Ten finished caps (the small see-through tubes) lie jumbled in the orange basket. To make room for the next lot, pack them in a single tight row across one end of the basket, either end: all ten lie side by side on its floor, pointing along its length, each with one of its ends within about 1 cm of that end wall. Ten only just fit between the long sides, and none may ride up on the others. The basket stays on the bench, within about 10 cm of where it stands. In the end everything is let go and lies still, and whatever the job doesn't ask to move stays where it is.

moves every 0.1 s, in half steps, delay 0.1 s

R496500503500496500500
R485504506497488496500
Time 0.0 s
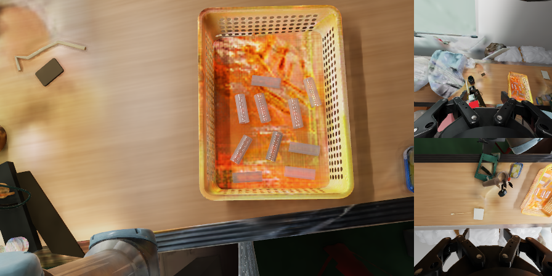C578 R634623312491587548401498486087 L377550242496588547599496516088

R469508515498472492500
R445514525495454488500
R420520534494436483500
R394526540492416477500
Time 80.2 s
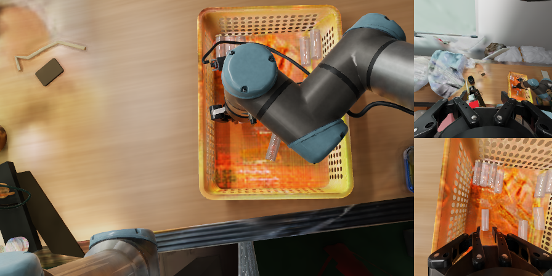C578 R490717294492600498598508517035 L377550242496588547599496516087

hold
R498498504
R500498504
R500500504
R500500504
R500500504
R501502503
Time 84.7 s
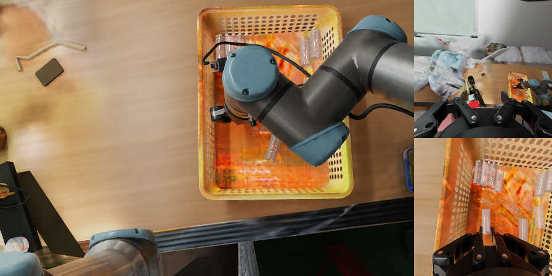C578 R490716294492600499598508516022 L377550242496588547599496516087

hold
R519498552501508494490
R559490646501522485490
R584488692502528480490
R576492669501526482490
R557494620500518488490
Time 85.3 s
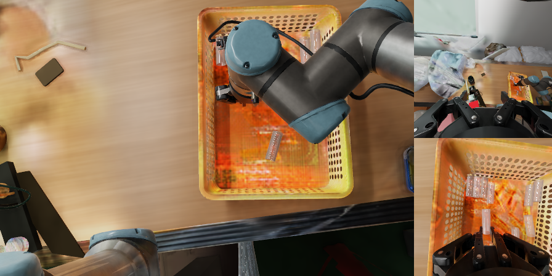C578 R495715306496600500599504509022 L377550242496588547599496516087

R536498568499510493490
R518502533499506497490
R510502515
R505504507
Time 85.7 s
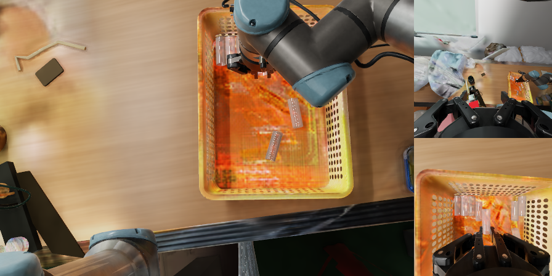C578 R500714318500600500600500503022 L377550242496588547599496516087

R502504501
hold
hold
hold
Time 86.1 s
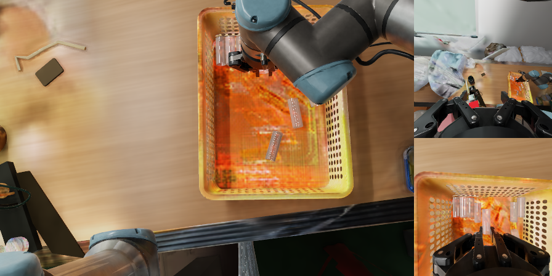C578 R501714318500600500600500503022 L377550242496588547599496516087

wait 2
R499512497
R500524500
R500526500
R500534500
R500538500
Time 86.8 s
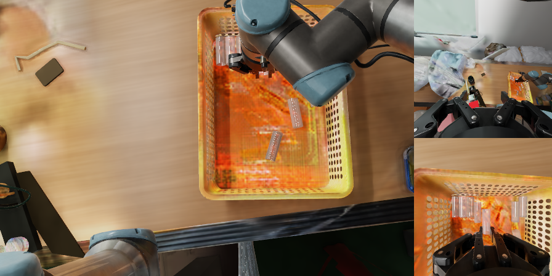C578 R500716318500600500600500503022 L377550242496588547599496516087

R500536500
R501532503
R500528504
R499520513
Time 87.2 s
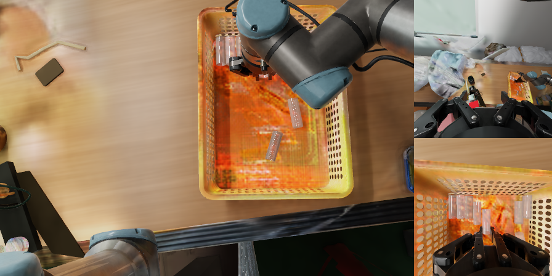C578 R500721318500600500600500503022 L377550242496588547599496516087

R497512521
R498506529
R495502534
R497500530
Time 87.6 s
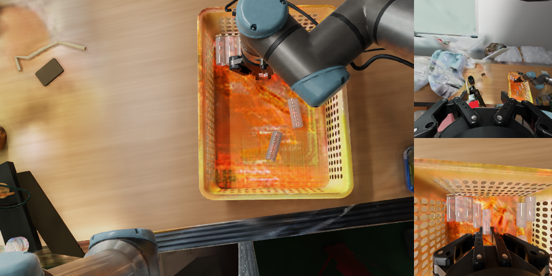C578 R500723320500600500600500503021 L377550242496588547599496516087

R498500524500500500514
R498500520500500500513
R499500513500500500513
R500500509500500500513
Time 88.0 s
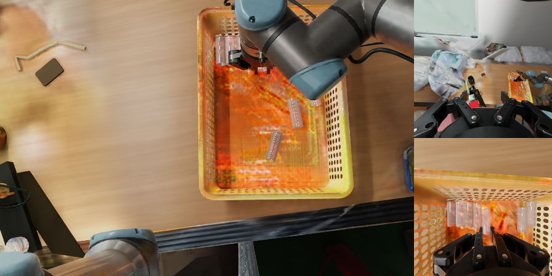C578 R500723322500600500600500503021 L377550242496588547599496516087

R502494505500500500513
R502486501
R502474501
R502464501
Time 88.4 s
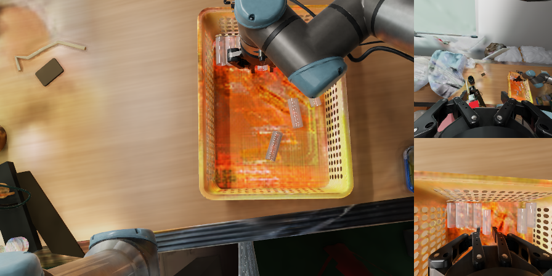C578 R500723323500600500600500503035 L377550242496588547599496516087

R499452502
R499452502
R499462502
R499472502
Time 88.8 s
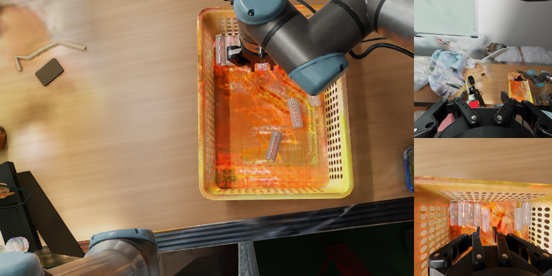C578 R500719323500600500600500503035 L377550242496588547599496516087

R499482502
R499488502
R499492502
hold
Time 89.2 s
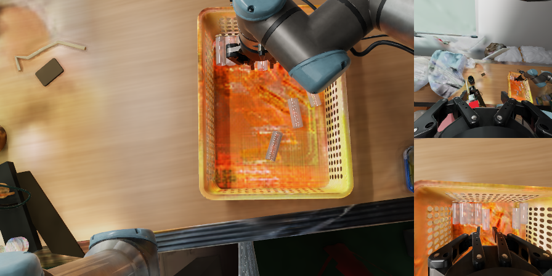C578 R500716323500600500600500503035 L377550242496588547599496516087

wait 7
R503504499
R503504499
R509502484498498499500
R525500450498494499500
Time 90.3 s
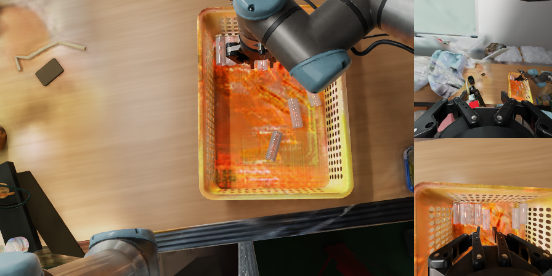C578 R500716323500600500600500503035 L377550242496588547599496516087

R550498404500488500500
R576494357500484500500
R596496325500480500500
R603500321500480500500
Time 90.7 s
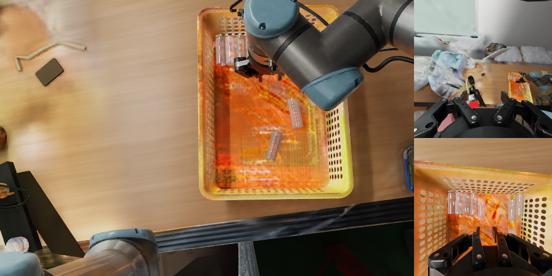C578 R505716314500600500600500507035 L377550242496588547599496516087

R588502348500482500500
R563502393502488501500
R538500434502492501500
R519500465
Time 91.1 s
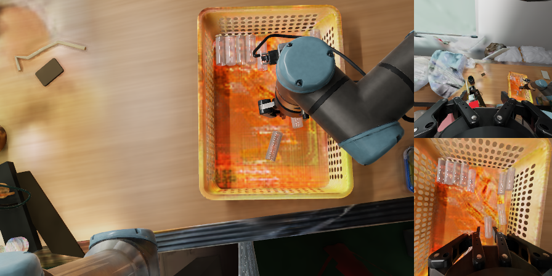C578 R516716295500600499599500514035 L377550242496588547599496516087

R510498482
R504498493
R502496496
hold
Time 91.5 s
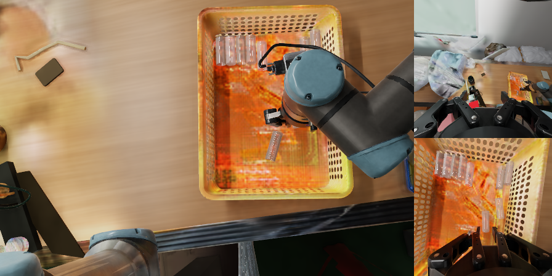C578 R518717292500600500599500515035 L377550242496588547599496516087

hold
hold
hold
hold
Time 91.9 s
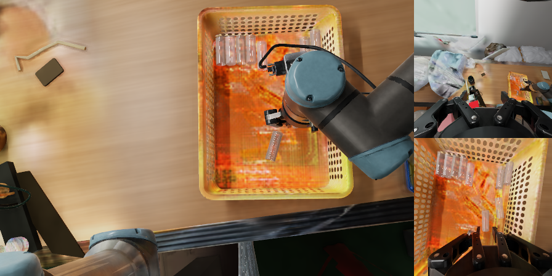C578 R518716292500600500599500515035 L377550242496588547599496516087

hold
R497510501
R498518499500498500500
R498528499
R500534500
R501538498
R501530498
R501528498
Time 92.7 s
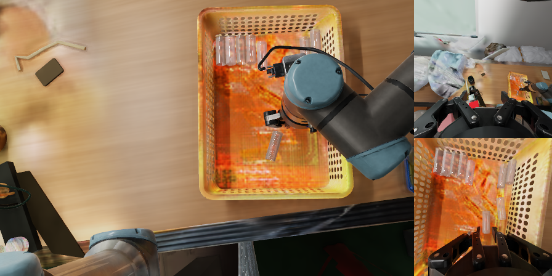C578 R517719292500600500599500516035 L377550242496588547599496516087

R501524498
R501520498498500499465
R501516498498500499465
R501512498498500499465
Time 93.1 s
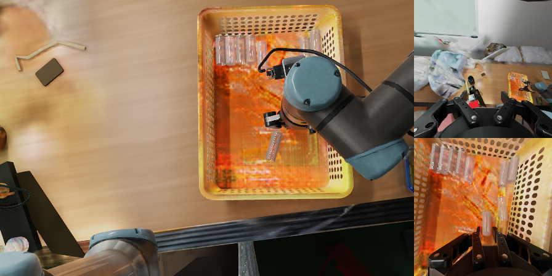C578 R517722292500600500599500516035 L377550242496588547599496516087

R501508498
R500506500500500500473
R500506500500500500479
R500492500500500500479
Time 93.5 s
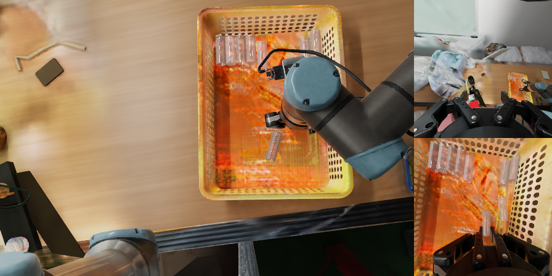C578 R517723292500600500599500516021 L377550242496588547599496516087

R501480498500500500479
R503468499
R501458498
R500456500
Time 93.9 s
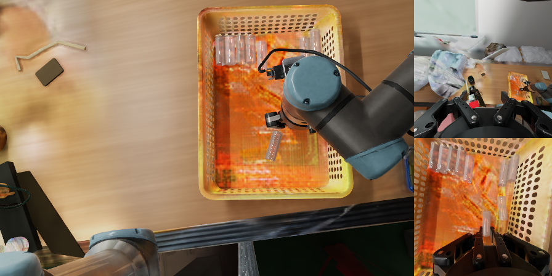C578 R518721292500600500599500516021 L377550242496588547599496516087

R500466500
R500476500
R500486500
R500492500
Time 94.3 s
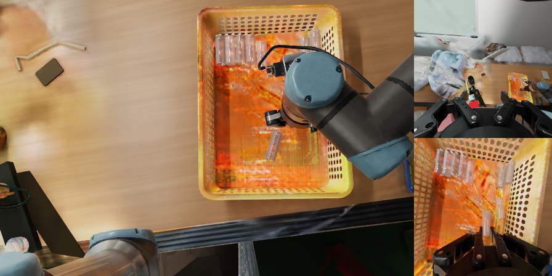C578 R518717292500600500599500516021 L377550242496588547599496516087

R500496500
hold
hold
hold
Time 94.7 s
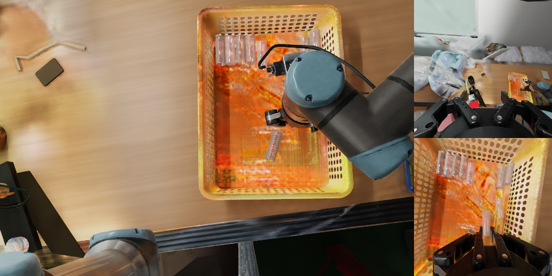C578 R518716292500600500599500516021 L377550242496588547599496516087

hold
R491500516500502500490
R472498555500508500490
R448496606500516500490
R434498649498522499490
R429500666498524499490
R440502650498522499490
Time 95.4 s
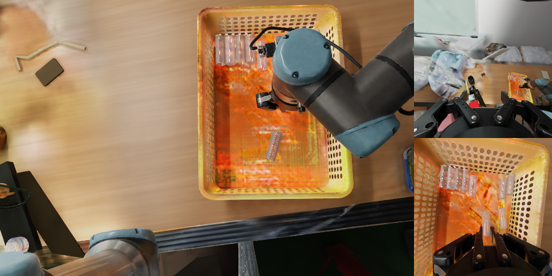C578 R512715302500600500599500511021 L377550242496588547599496516087

R459502608498516499490
R475504566500510500490
R488504534
R496504516
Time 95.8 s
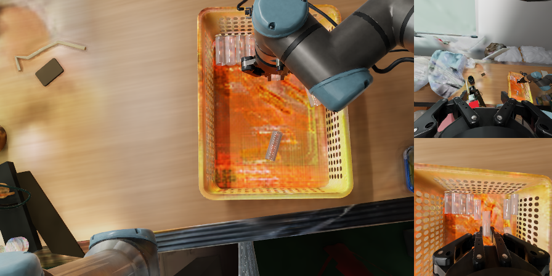C578 R506715317500600500600500504022 L377550242496588547599496516087

R499504506
R501502503
hold
hold
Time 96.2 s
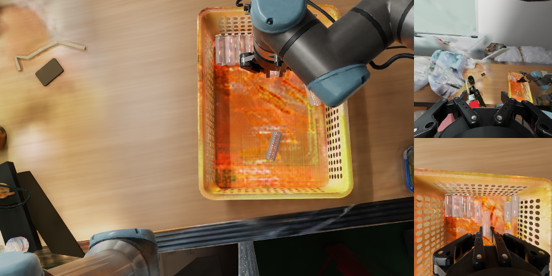C578 R506715318500600500600500503022 L377550242496588547599496516087

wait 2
R500510500
R500518500
R500530500
R500540500
R501538498
R502534501
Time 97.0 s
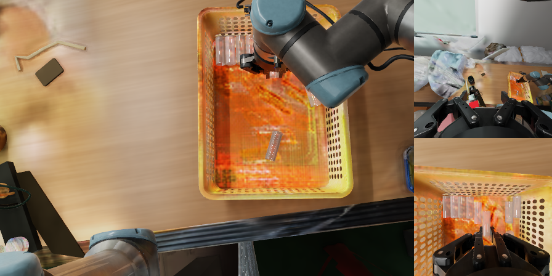C578 R506718318500600500600500503022 L377550242496588547599496516087

R501528503
R500520512
R498514520
R497508526
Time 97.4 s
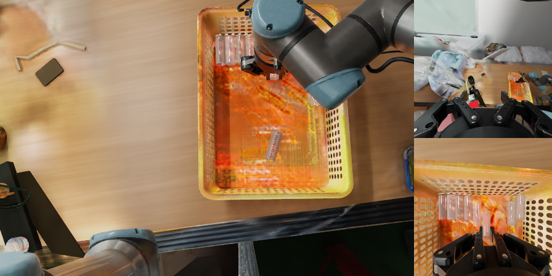C578 R506722319500600500600500503022 L377550242496588547599496516087

R494502531
R496500528
R497500521500500500514
R498502517500500500513
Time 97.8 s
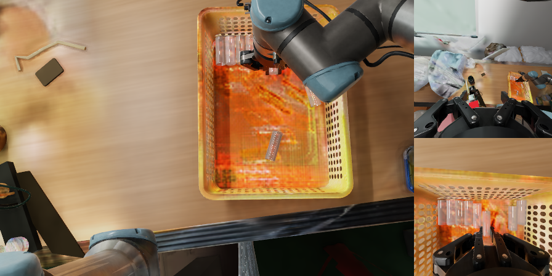C578 R506723322500600500600500503022 L377550242496588547599496516087

R499502511500500500513
R499502506500500500513
R499496502500500500513
R499488497
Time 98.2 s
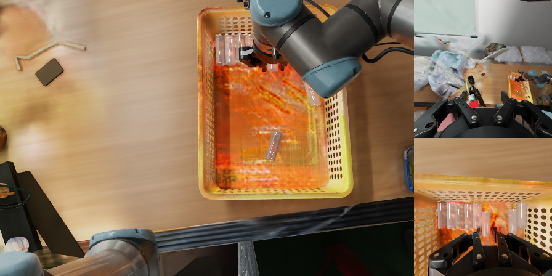C578 R505723324500600500600500503035 L377550242496588547599496516087

R499476497
R499464497
R498454499
R498452499
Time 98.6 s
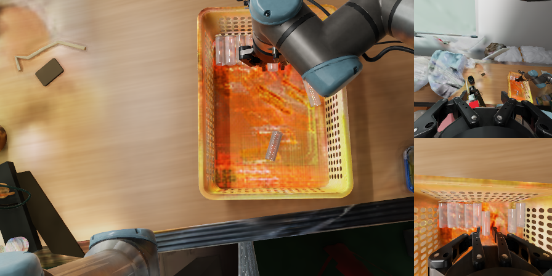C578 R506721324500600500600500503035 L377550242496588547599496516087

R498462499
R498474499
R498482499
R498490499
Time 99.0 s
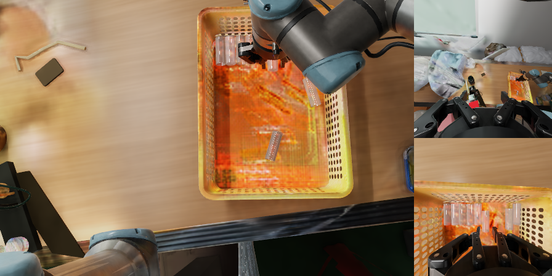C578 R505717324500600500600500503035 L377550242496588547599496516087

R499492497
R499494497
R499494497
hold
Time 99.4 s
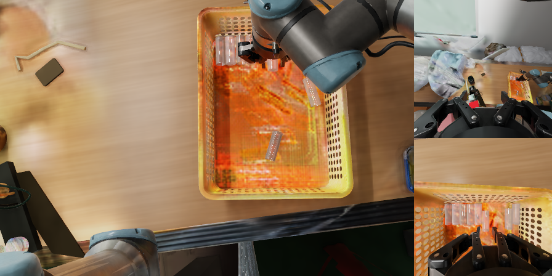C578 R505716324500600500600500503035 L377550242496588547599496516087

hold
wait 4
R523502479501490489500
R573502433506470464500
R626494391508450443500
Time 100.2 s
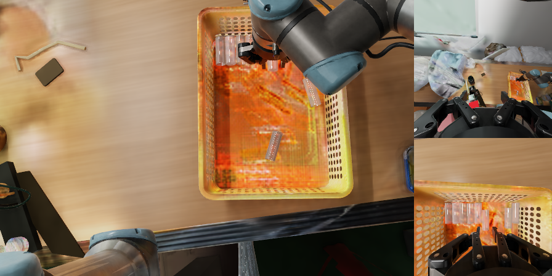C578 R506716322501600500600499504035 L377550242496588547599496516087

R639488385510444437500
R612488409507454449500
R576488441505468466500
R542492469503482481500
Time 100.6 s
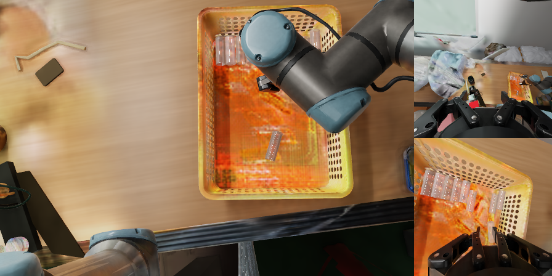C578 R520715310523597506594476523035 L377550242496588547599496516087

R520496484500492491500
R508498493
R504498497
hold
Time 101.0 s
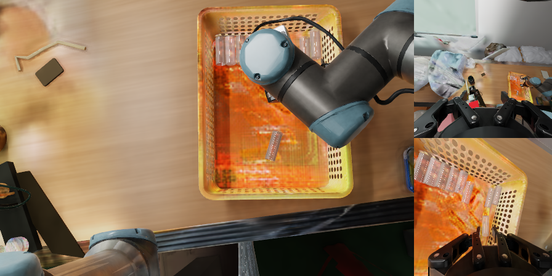C578 R524715307528596508592471528035 L377550242496588547599496516087

hold
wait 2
R501512503
R503524504
R504528502
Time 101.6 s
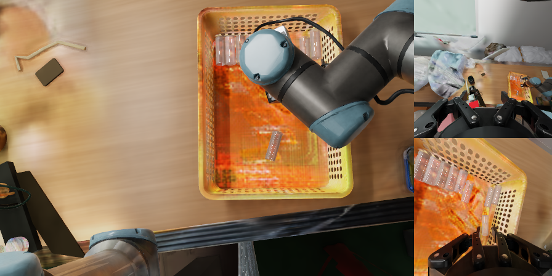C578 R524714307528596508591470528035 L377550242496588547599496516087

R508536502
R511538501
R511538501
R511534501
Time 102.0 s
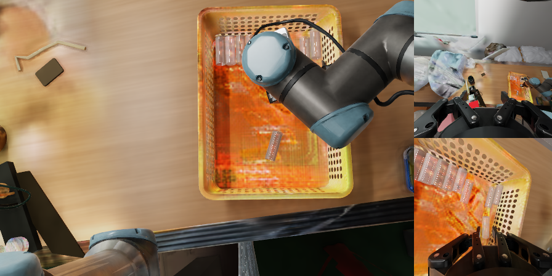C578 R525718307528596508592471528035 L377550242496588547599496516087

R508530502
R506524501500502500465
R504518500500502500465
R504514500500500500465
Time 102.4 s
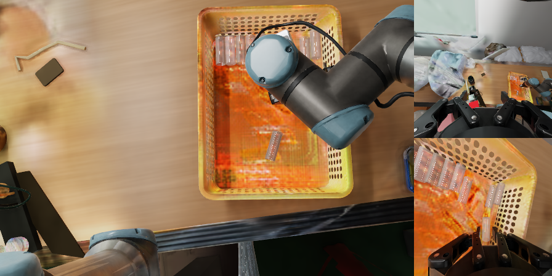C578 R526721308528596508592471528035 L377550242496588547599496516087

R503510499
R503508499500500500473
R503506499500500500480
R499496497500500500480
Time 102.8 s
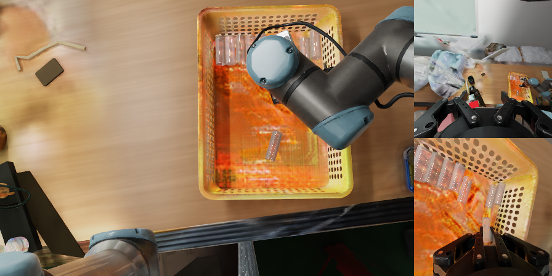C578 R526722308528596509592471527020 L377550242496588547599496516087

R496484495498500499480
R493472496
R489462496
R486460497
R490464497
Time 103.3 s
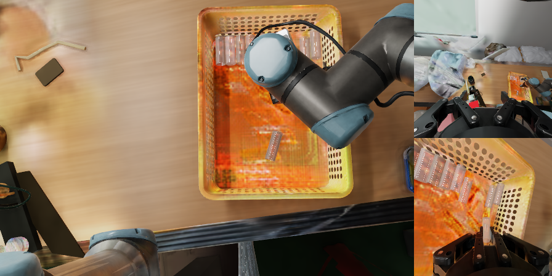C578 R525719308528596508591471528020 L377550242496588547599496516087

R493470496
R496478498
R496486498
R498492499
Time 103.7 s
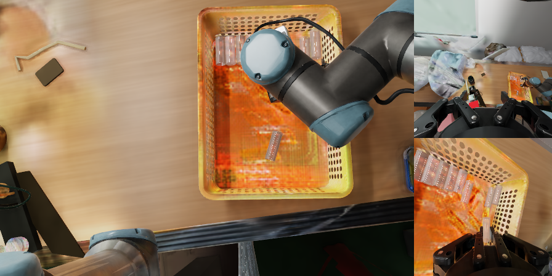C578 R525715307528596508591471528020 L377550242496588547599496516087

R498496499
hold
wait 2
R491502513499510511490
R469502544495532534490
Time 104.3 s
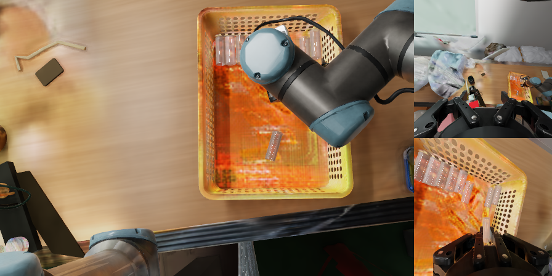C578 R524714307528596508592471528020 L377550242496588547599496516087

R449496579492550557490
R445492591491554561490
R456490576493544551490
R473492554495528534490
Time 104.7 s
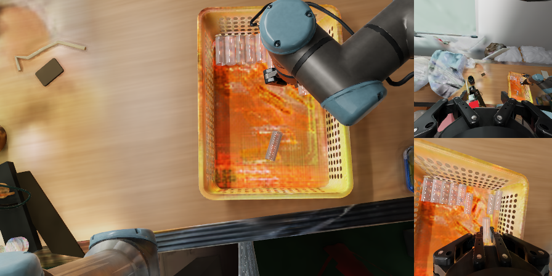C578 R519714314511599502599489513020 L377550242496588547599496516087

R485496531497516519490
R493500517500508509490
R498502508
R500504504
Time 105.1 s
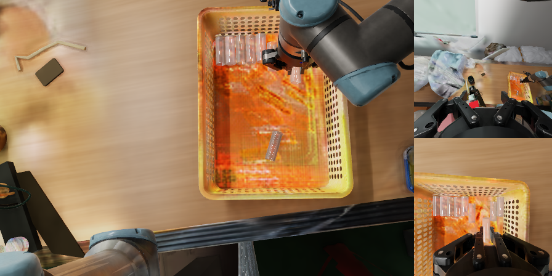C578 R517713319500600500600500504020 L377550242496588547599496516087

R501504503
R502504501
R503504499
hold
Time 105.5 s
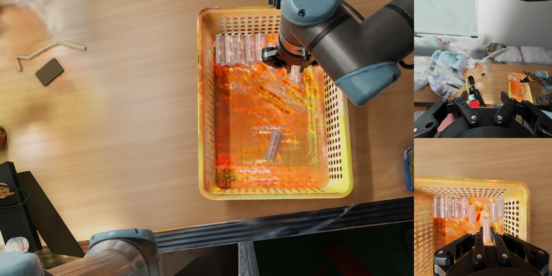C578 R517713319500600500600500503020 L377550242496588547599496516087

hold
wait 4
R501510498
R501522498
R501526498
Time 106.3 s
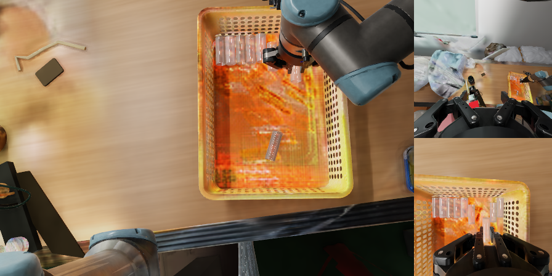C578 R517714319500600500600500503020 L377550242496588547599496516087

R500536500
R498540499
R497536501
R499532502
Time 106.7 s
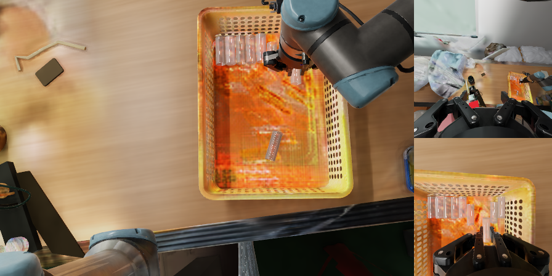C578 R517718319500600500600500503020 L377550242496588547599496516087

R498528504
R500520512
R502514522
R503508527
